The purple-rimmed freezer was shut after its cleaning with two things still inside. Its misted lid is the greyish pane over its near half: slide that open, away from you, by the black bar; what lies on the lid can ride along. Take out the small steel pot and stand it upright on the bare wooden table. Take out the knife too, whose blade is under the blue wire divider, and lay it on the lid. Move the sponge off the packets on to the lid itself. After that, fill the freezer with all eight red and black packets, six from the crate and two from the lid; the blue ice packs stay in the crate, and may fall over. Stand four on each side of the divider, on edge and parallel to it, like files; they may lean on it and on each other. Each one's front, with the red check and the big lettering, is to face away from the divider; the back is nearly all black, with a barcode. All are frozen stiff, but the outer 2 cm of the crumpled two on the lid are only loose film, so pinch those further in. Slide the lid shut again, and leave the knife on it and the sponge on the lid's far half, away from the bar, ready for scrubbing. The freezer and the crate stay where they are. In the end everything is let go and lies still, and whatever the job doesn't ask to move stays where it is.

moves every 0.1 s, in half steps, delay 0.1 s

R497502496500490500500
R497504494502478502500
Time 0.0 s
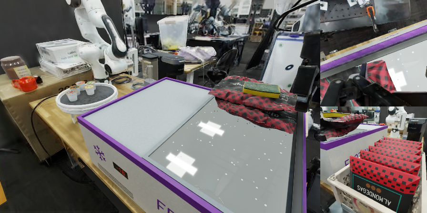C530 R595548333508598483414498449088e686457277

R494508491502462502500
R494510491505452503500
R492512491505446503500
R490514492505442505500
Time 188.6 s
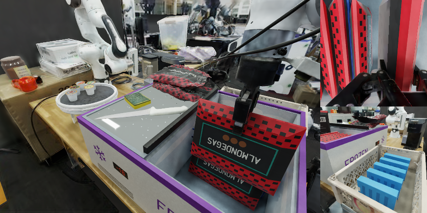C530 R554564330492599487437485423036e662452298

R471566507497498507490
R469560508497498507490
R469564506498498509490
R469560506498496509490
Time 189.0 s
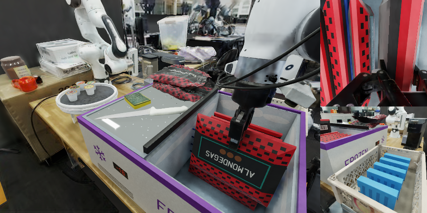C530 R554576330492599487437485424036e656452301

R469554508498496509490
R469540508497496507490
R469530508497496507490
R467522508497496507490
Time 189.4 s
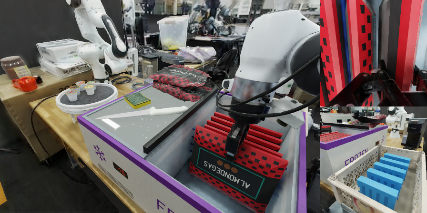C530 R554586330492599487437485424036e651453305

R469516508498498509490
R469512508498498509490
R471508507497498507490
R473500509499496506490
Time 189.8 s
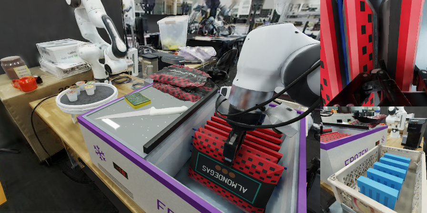C530 R554591330492599487437484424036e648454307

R471500509499496506490
R473504509499496506490
R474508511499496506490
R476508511499498506490
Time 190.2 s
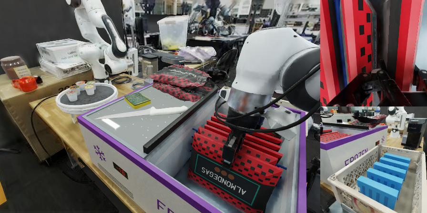C530 R553592329491599487437484424036e646455307

R478504512499498504490
R480502514
R480500514
R483500515
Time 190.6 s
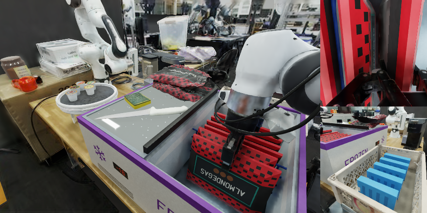C530 R552592329491599487438484423036e645455308

R481500516
R483500515
R483500515
R488498512
R494498511
R500498508
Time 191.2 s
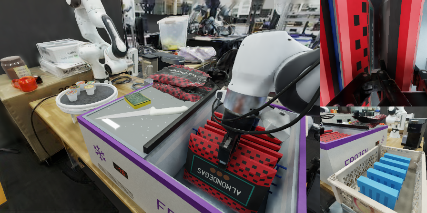C530 R550593330489598486438482423036e644455309

R503498506
R505498503
R505498503
R505506503
R505516503
R505516503500500500514
